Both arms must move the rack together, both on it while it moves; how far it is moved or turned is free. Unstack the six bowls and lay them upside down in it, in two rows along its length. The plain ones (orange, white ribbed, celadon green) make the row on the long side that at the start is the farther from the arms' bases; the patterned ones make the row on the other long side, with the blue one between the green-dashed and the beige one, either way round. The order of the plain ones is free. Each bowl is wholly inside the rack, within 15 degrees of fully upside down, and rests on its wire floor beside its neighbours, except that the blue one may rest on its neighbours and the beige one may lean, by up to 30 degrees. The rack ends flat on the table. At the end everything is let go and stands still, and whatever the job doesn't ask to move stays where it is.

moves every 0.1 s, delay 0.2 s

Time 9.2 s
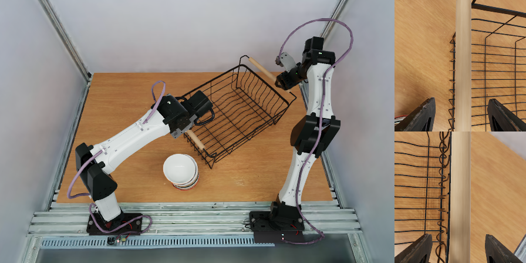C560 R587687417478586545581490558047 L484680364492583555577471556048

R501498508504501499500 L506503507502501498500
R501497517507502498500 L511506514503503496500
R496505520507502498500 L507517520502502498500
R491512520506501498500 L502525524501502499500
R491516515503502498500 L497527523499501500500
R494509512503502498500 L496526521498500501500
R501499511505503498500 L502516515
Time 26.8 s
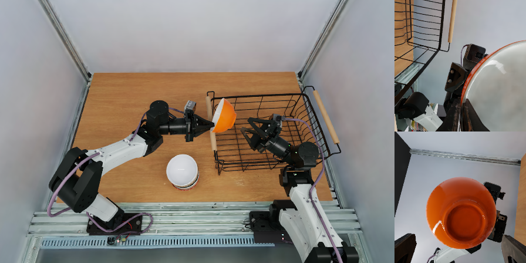C560 R538659348419482556489598516075 L515670354600505507503401516003

R499493500502501502500 L503484495505501494498
R499494500 L503485495505501495498
R499495500 L503486496505501495498
R500496500 L501489498504500496498
R501498500 L500492499503500497498
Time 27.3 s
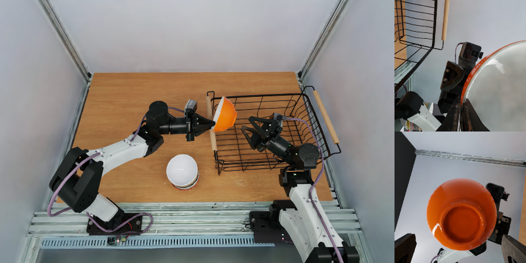C560 R538657348420479556488598518075 L516667353600501506500401515003

R500498500 L500495500
hold
hold
hold
hold
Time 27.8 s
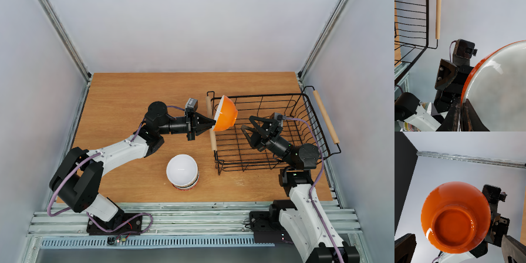C560 R538657349421479557487597518075 L516665353600498506497401512003

R497497504501501500500
R494494508501503500500
R483491508502501500516
R474487507502498499516
R475488506502497499511
R480493507500499499500
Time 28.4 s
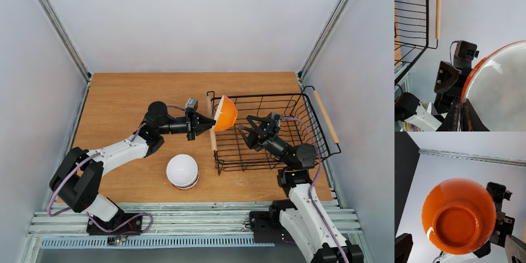C560 R533654348419476554485597520090 L516665353600498506497401512003

R491497507
R497496505
R501495505502502498500
R501495504502502498500
R501496503502501498494
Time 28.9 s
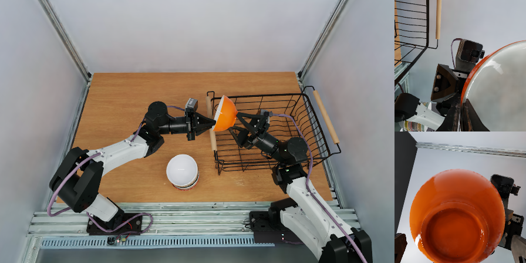C560 R527654349418477552485597518091 L516665353600498506497401512003

R501496503501501498494
R501497503501501499488
R500499502500500499488
R499502501500500499488
R500501501500500499488
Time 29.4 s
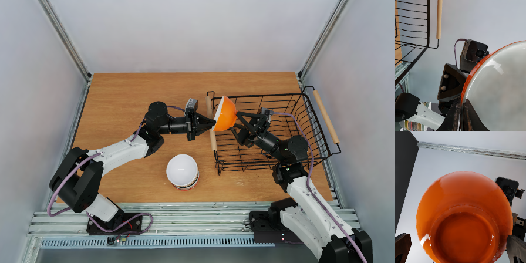C560 R527653349418477552486597519080 L516666353600498506498401512003

R500500500500500500488
R500498499501500500488
R500497499501499500488
R499497498501499500488
R499498498501499500488 L500500498
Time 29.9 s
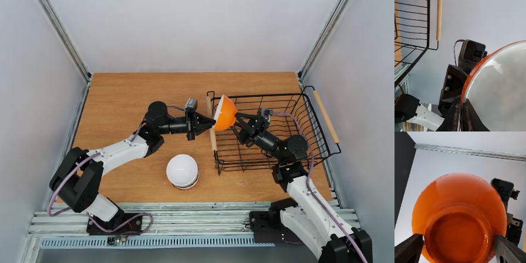C560 R528654350418479554487597519058 L516665354600498507497401512003

R498498497501498500488 L500500497
R499498498501499500488 L500501497
R499498498501499500494 L500501498
R500498498501499500494 L500501498
R500498498501499500494 L500501498
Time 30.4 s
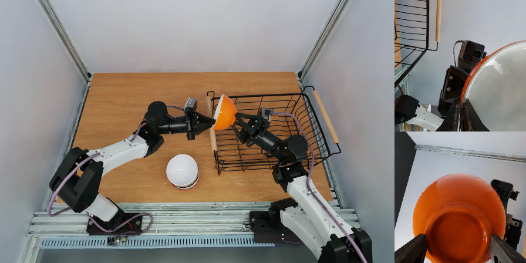C560 R528654350418479554487597519055 L516665354600498507497401512003

R500498499501500501504 L500501498
R499498498 L500500498
R499498499 L500500498
R500498499 L500501498
R500498499 L500501498
R500498499 L500500498
L500500498
L500500498
L500501498
L500501498
L500501498
L501501498
L501501499
L501502499
L501502499
L501502499
L501502499
L501502499
L501502499
L501502499
L501502499
hold
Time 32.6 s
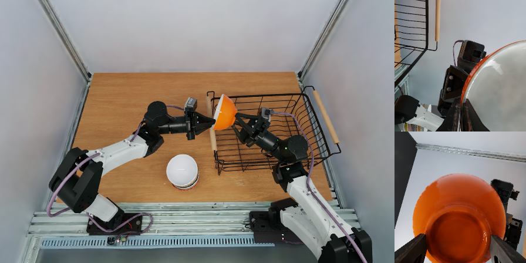C560 R528653350418478553487597520055 L516665354600498507497401511003

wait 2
L500500500
R500499499 L500499500500500500498
L500499500500500500526
L500499500500500500526
L500499502500499500521
R503502503 L498499512500493500500
R503503504 L498499516500491499500
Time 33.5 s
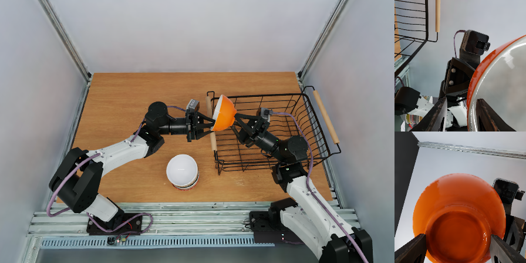C560 R527652349418477552485597520055 L516665350600498500498401511028

R503503503 L498499515500492499500
R503518501494499494500 L493507511500494503500
R504532499489496490500 L488516507501497507500
R512539498487498484500 L478524505505498513500
R518541497486500480500 L469527503509498518500
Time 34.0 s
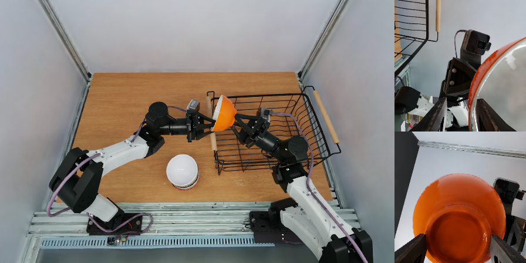C560 R528654349417479552487598518055 L516666351600500501499401511028

R522535495487502476500 L468521495516500521500
R523524494489502475500 L471515487521503524500
R524521495490501473500 L476513478523506526500
R526526496489501471500 L477514474524507528500
R531534501485502470500 L475522468523506530500
